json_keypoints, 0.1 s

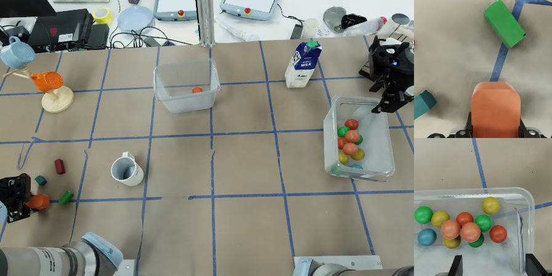R 538 -484 217, 0 0 -100, 98 -21 0, 71. L 300 619 23, -1 0 -100, -96 -30 1, 43. Camera 176 -21 795, 41 4 -91, -2 -100 -5
{"right": {"points": [538.0, -484.4, 336.9, 493.6, -474.7, 216.9, 582.9, -494.1, 217.0]}, "left": {"points": [300.5, 619.2, 143.2, 269.6, 609.6, 23.4, 329.8, 628.2, 23.0]}}

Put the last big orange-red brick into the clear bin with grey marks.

{"right": {"points": [537.9, -484.3, 336.9, 493.7, -474.8, 216.8, 582.9, -494.1, 217.0]}, "left": {"points": [301.4, 619.1, 150.1, 289.8, 615.4, 30.2, 311.6, 622.2, 30.0]}}
